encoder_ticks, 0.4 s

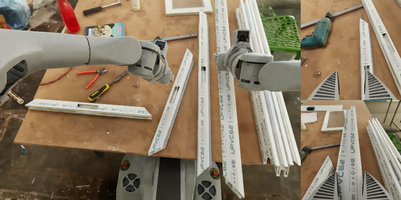R joints 36 -37 -146 -108 139 11 -38, 717 -187 207, 75 -1 -66, -1 -100 -1, 59. L joints -23 28 126 -93 -145 18 41, 650 48 142, 49 -10 -87, -22 -98 -1, 61. Camera 122 9 833, 51 10 -85, 10 -99 -6
2455,1632,381,821,3630,2178,1613,59,1786,2362,3482,989,394,2258,2515,61

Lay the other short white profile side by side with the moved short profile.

2455,1632,381,821,3630,2178,1613,18,1822,2327,3465,1021,404,2252,2519,62
